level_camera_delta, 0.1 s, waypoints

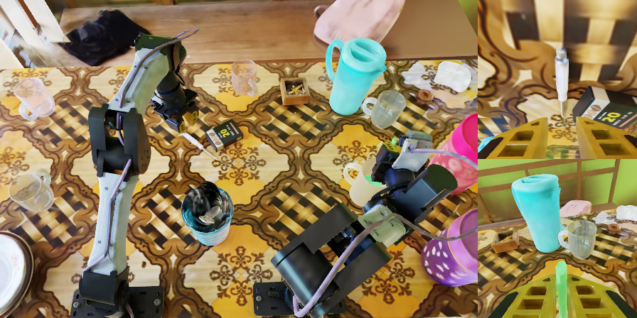R 335 695 420, 9 23 97, 99 8 -12, 7. L -146 804 555, 21 96 -18, 65 0 76, 23. Camera 878, -1 87 49, 100 1 0

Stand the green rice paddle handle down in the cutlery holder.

R498443499500501499493 L500500500500500500502
